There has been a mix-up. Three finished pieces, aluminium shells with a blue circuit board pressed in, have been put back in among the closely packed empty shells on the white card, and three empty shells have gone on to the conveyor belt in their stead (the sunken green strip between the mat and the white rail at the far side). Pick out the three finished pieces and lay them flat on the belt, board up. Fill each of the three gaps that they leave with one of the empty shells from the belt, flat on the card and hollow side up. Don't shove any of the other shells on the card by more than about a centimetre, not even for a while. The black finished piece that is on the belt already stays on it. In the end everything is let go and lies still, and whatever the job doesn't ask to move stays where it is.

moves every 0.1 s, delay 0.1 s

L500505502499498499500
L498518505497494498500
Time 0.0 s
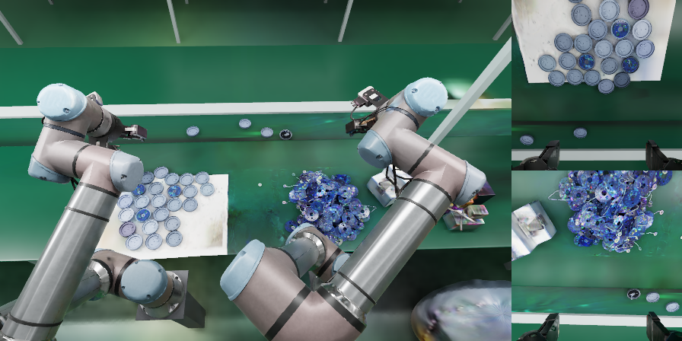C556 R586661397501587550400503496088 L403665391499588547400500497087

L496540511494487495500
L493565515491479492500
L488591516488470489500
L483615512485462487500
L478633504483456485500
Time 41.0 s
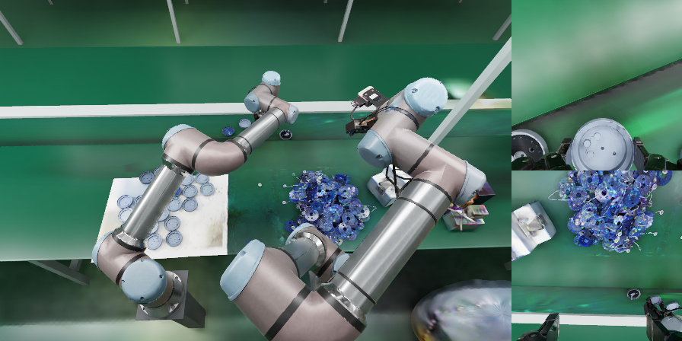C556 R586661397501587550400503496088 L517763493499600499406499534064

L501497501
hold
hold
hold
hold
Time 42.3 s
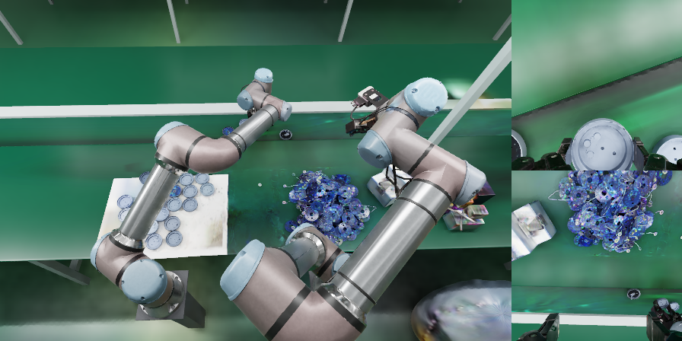C556 R586661397501587550400503496088 L507761495500600500404500529064

L366486488500485500490
L392489488500488500490
L382489478500487500490
L373490467499486500490
L397492471499489500490
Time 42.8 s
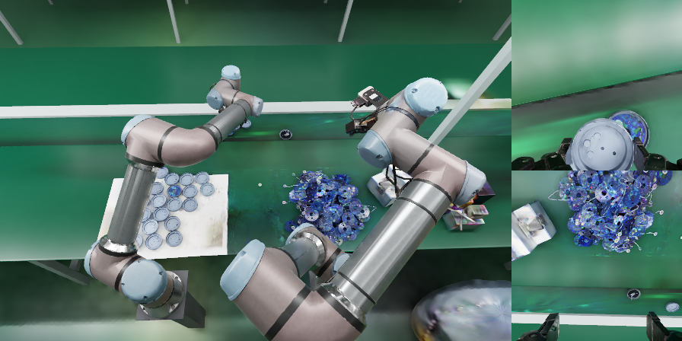C556 R586661397501587550400503496088 L472757492500600500401500516064

L383493458499487500490
L374494443500485500490
L398496451500488500490
L387497435500486500490
L383499421500485500490
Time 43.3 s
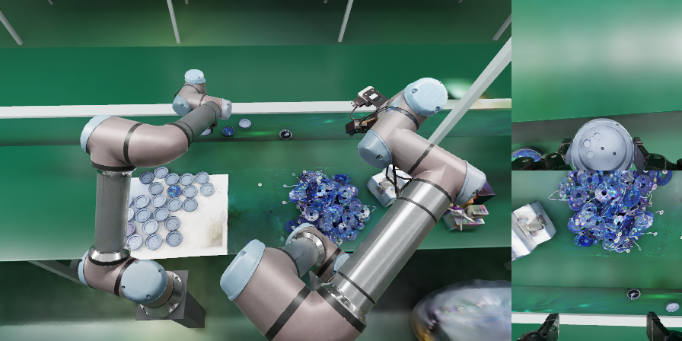C556 R586661397501587550400503496088 L437754479500600500400500502064

L406500433500488500490
L400502418500486500490
L401504406500485500490
L422504422500488500490
L421506410500487500490
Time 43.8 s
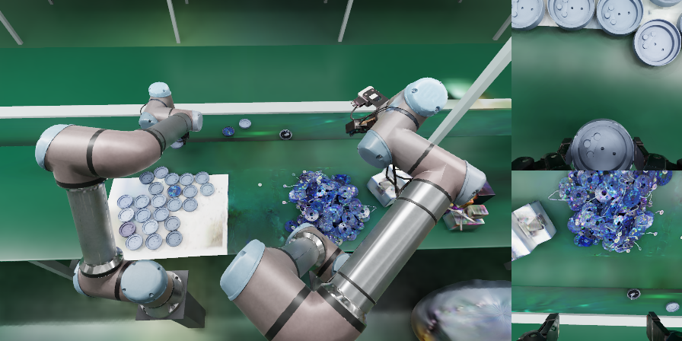C556 R586661397501587550400503496088 L407754457500600500401500488064

L424508402500487500490
L425510392499486500490
L443509413499489500490
L449510413499489500490
L457511417500490500490
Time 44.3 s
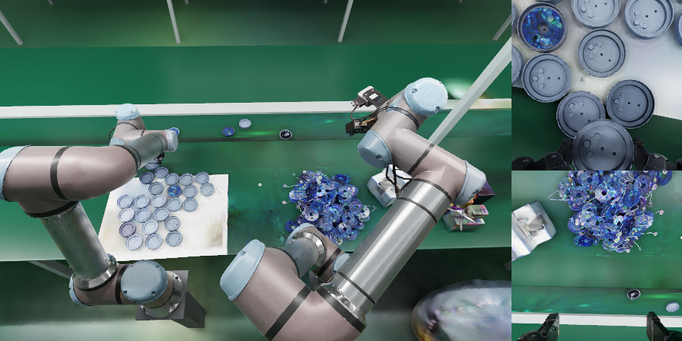C556 R586661397501587550400503496088 L385756429500600500403500475064

L463511420500491500490
L469510428500492500490
L478508444500494500490
L486506463500496500490
L492504478
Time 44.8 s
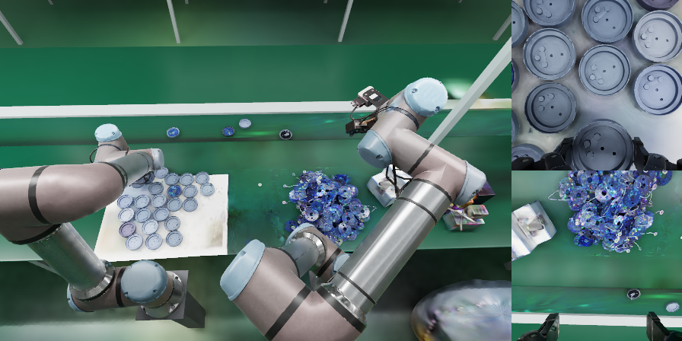C556 R586661397501587550400503496088 L374758407500600500406500466064

L496503488
L498502494
L499501497
L500501498
hold
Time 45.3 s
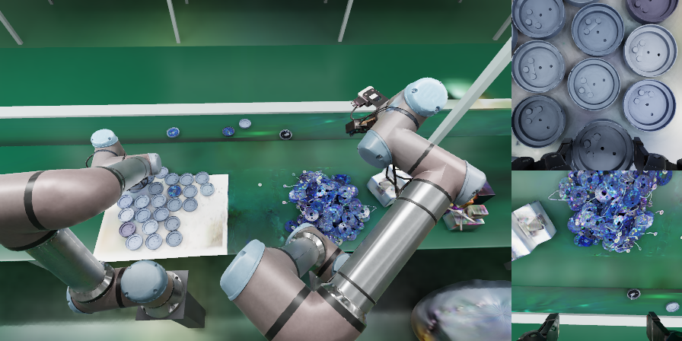C556 R586661397501587550400503496088 L373759403500600500406500465064

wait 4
L500505501
L500510501
L500511501
L500512500
L500511499
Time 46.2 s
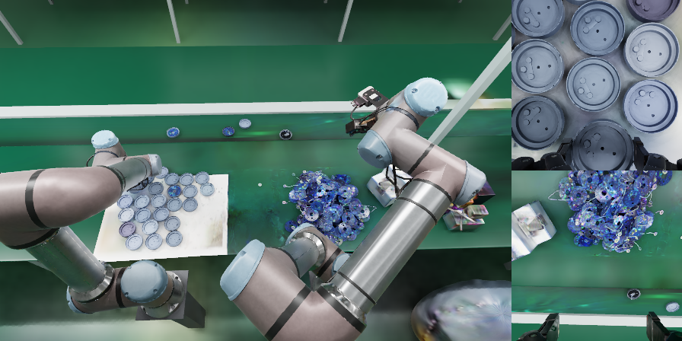C556 R586661397501587550400503496088 L373761403500600500406500465064

L500510499
L500510499
L500511500
L500511500
L500511500
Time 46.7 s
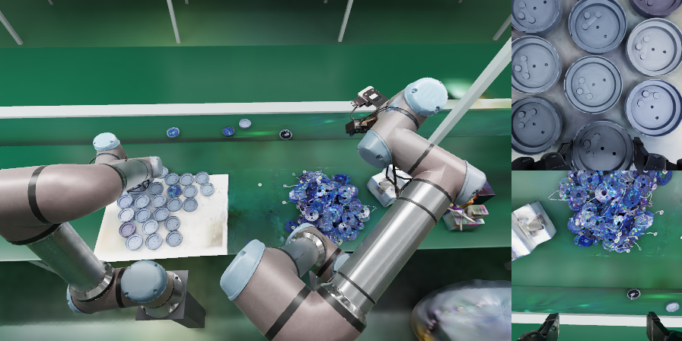C556 R586661397501587550400503496088 L373764403500600500406500465064

L500510499
L500507499
L500504499
L500502499500500500514
L500500500
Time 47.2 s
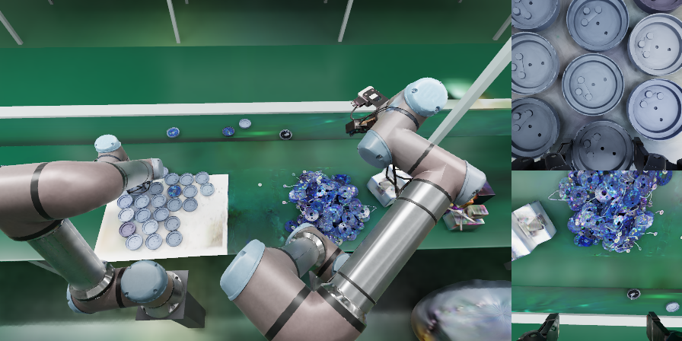C556 R586661397501587550400503496088 L373766403500600500406500465064

L500494500
L500488500
L500487500
L500483501
L500482500
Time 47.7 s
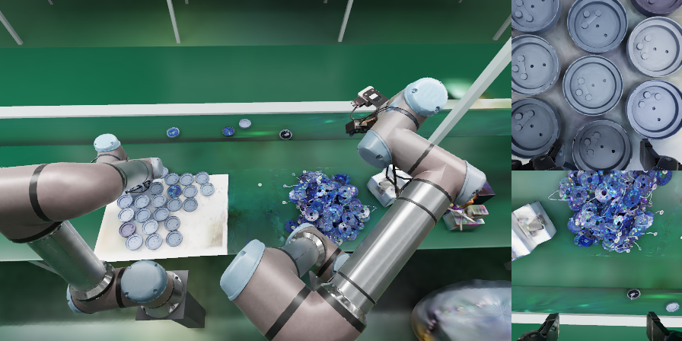C556 R586661397501587550400503496088 L373764403500600500406500465078

L500485500
L500489500
L500493501
L500496501
L500498501
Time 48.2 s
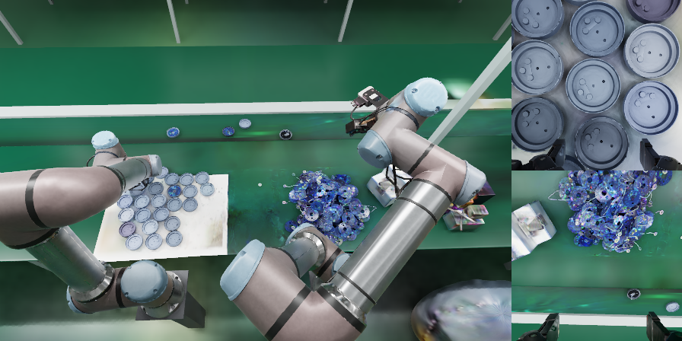C556 R586661397501587550400503496088 L373761403500600500406500465078

hold
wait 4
L506500501500503500500
L521500502500513500500
L544499503500527500500
L567499502499542500500
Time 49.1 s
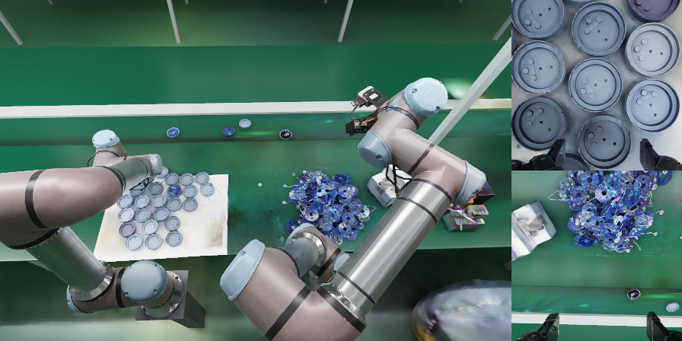C556 R586661397501587550400503496088 L375760403500600500405500468078

L586500500499554500500
L596500495499562500500
L597500490500563500500
L587501487500558500500
L568501488500546500500
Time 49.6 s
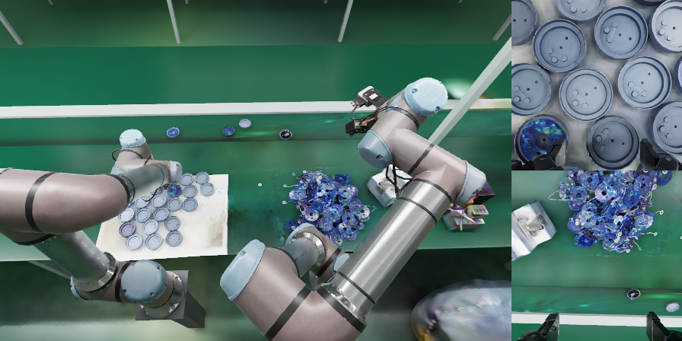C556 R586661397501587550400503496088 L399760404500600500402500521078

L545501490500531500500
L526501493500519500500
L513501496500510500500
L506500498500505500500
L503500499
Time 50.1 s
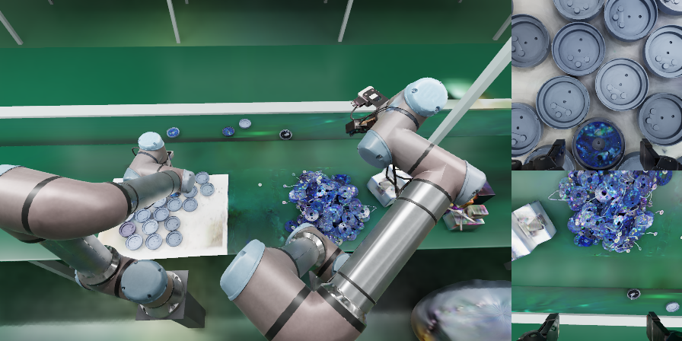C556 R586661397501587550400503496088 L413760401500600500414500551078

L501500499
hold
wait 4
L500506500
L500511500500501500500
L500513500
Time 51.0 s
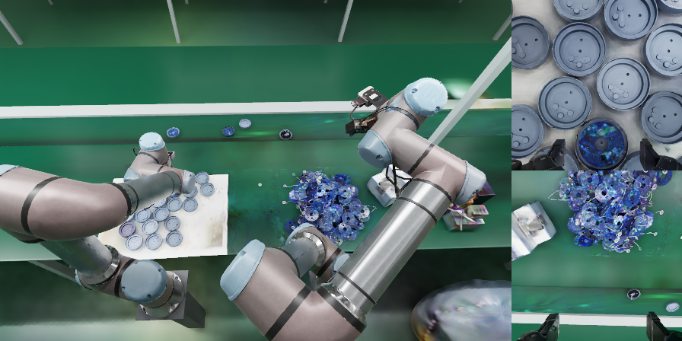C556 R586661397501587550400503496088 L413760401500600500415500553078

L500514500
L500513500
L500511500
L500510501
L500509501
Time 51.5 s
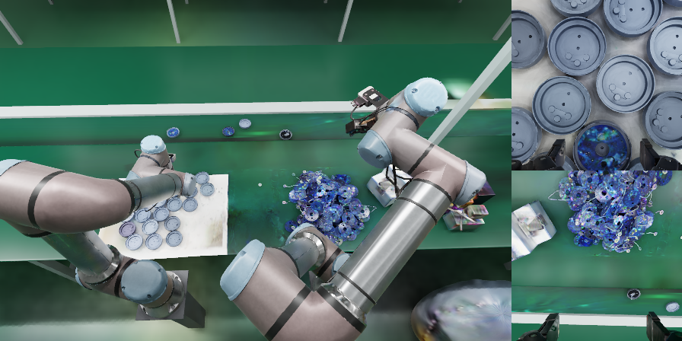C556 R586661397501587550400503496088 L413764401500600500415500553078

L500509501
L500508500
L500506500
L500504500
L500502500
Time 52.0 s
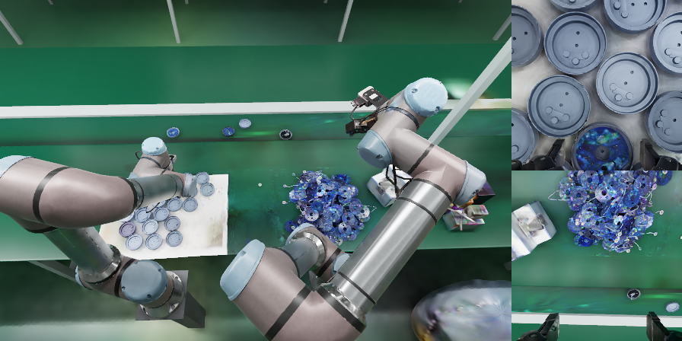C556 R586661397501587550400503496088 L413766401500600500415500553078

L500500500
hold
L500498500500501500470
L500497500500501500470
L500496500500501500470
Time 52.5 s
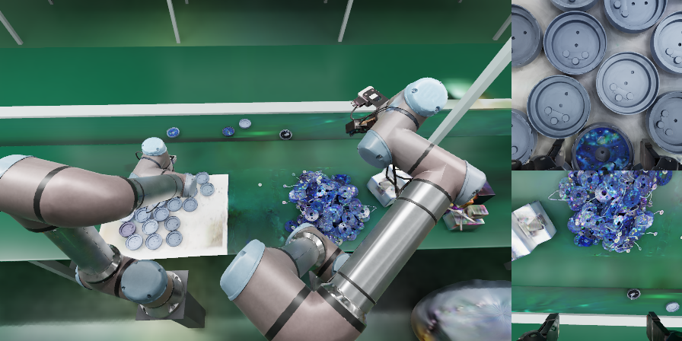C556 R586661397501587550400503496088 L413767401500600500416500554078

L500495501
L501490501500500500484
L501484501500500500484
L501480501500500500484
L500476501
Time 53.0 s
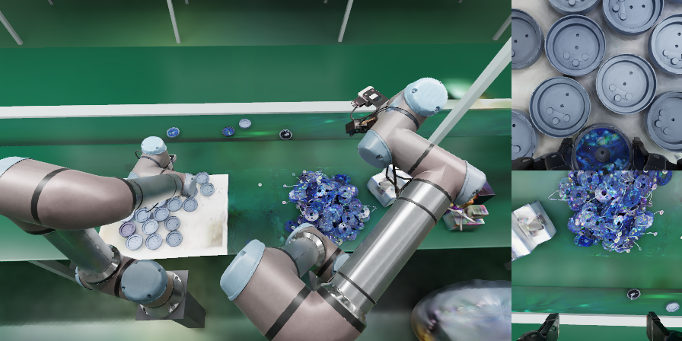C556 R586661397501587550400503496088 L413765401500600500416500554064

L500481501
L500486501
L500491501
L500495501
L500496501
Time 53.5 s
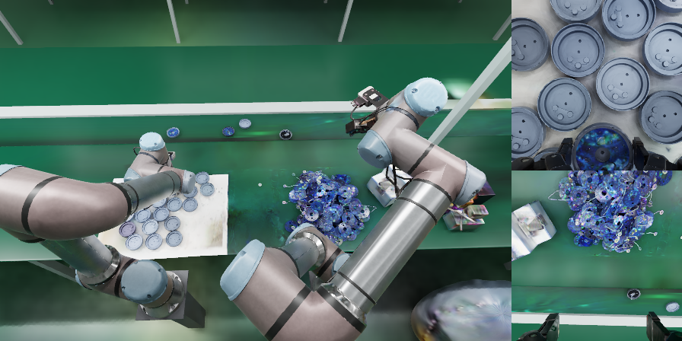C556 R586661397501587550400503496088 L413760401500600499416500554064

L500498501
hold
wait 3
L501500503
L503498514
L506495530
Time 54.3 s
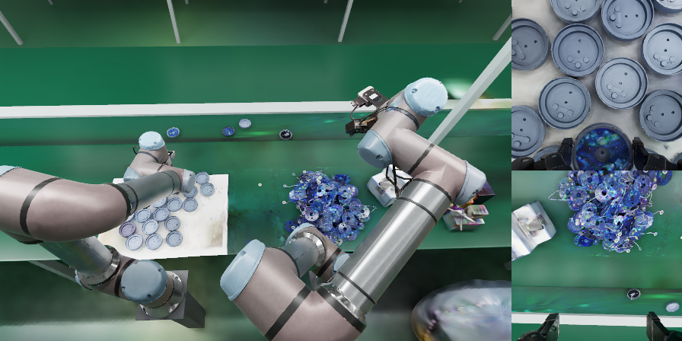C556 R586661397501587550400503496088 L413759401500600500416500554064

L510493549
L513491569
L515490587
L517491602
L517494613
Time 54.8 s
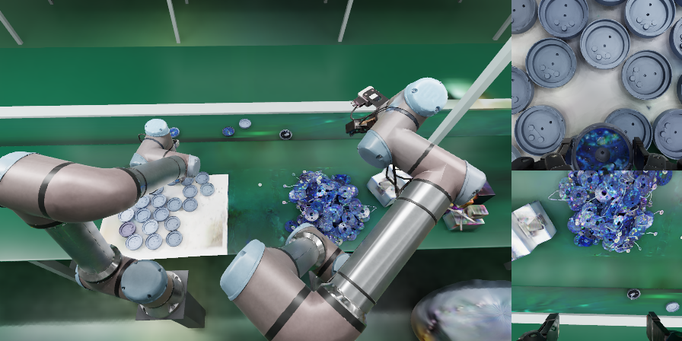C556 R586661397501587550400503496088 L416757417500600500416500554064

L517498620
L516503623
L515508623
L513513619
L510517611
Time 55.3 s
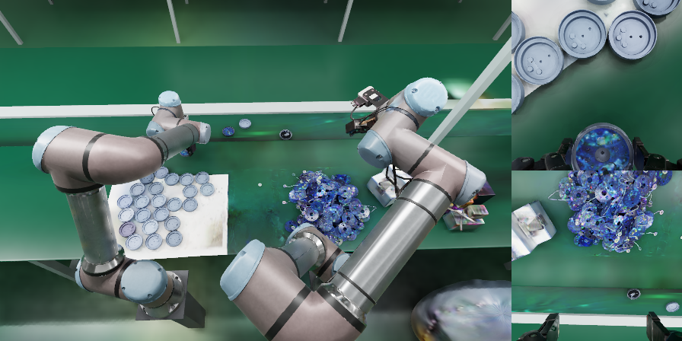C556 R586661397501587550400503496088 L421756453500600500416500554064

L508520601
L505522588
L503521574
L502519559
L501515542
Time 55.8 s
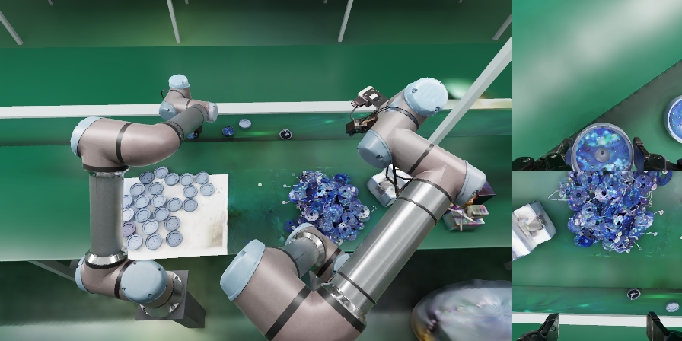C556 R586661397501587550400503496088 L423761482500600500416500554064

L501511527
L500507515
L500505507
L500503503
L500503501
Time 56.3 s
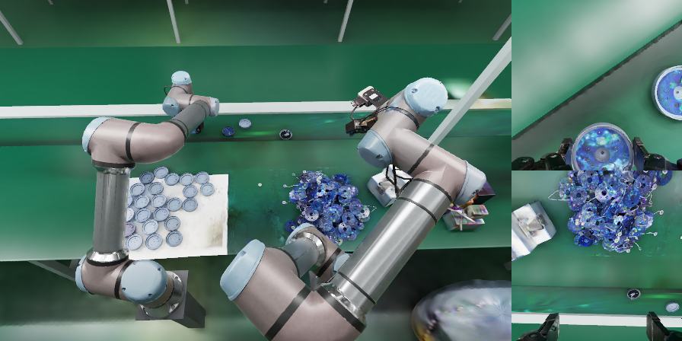C556 R586661397501587550400503496088 L423764491500600500416500554064

hold
hold
hold
hold
hold
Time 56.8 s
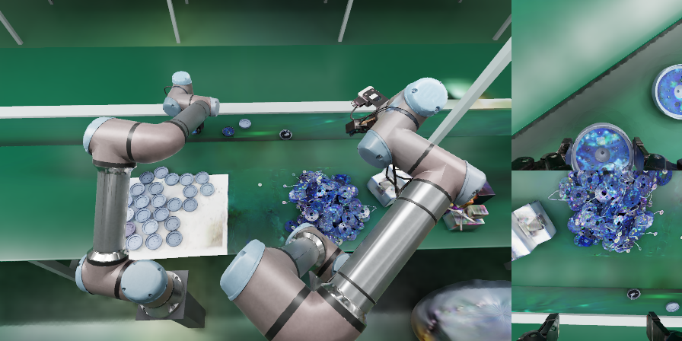C556 R586661397501587550400503496088 L423765491500600500416500554064

hold
L500504499
L500508499
L500510500
L500513500
L500514500
L500511500
L500509500
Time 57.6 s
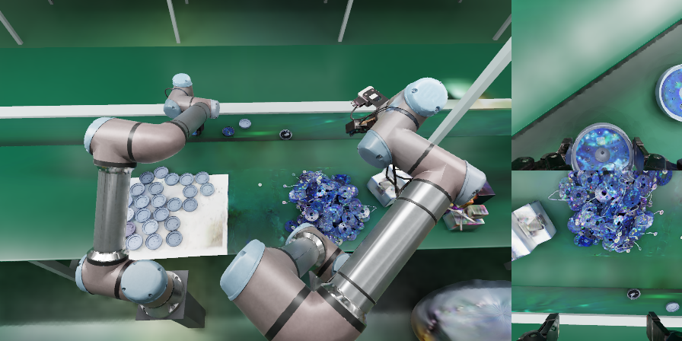C556 R586661397501587550400503496088 L423767491500600500416500554064

L500508500
L500505500
L500503500
L500501500500500500514
L500500500500500500506
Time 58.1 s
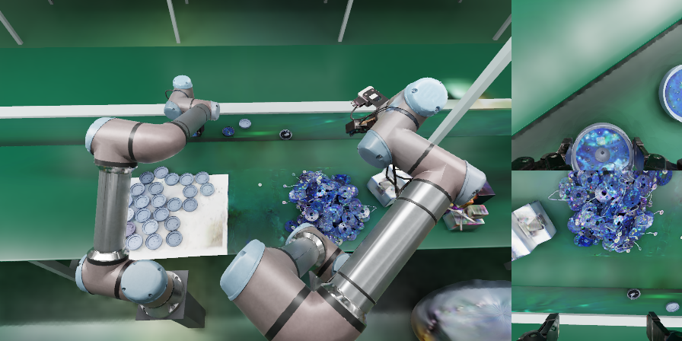C556 R586661397501587550400503496088 L423769491500600500416500554064

L500493500500500500506
L500487501500500500506
L500483500500500500512
L500478502501500500508
L500482501501500500510
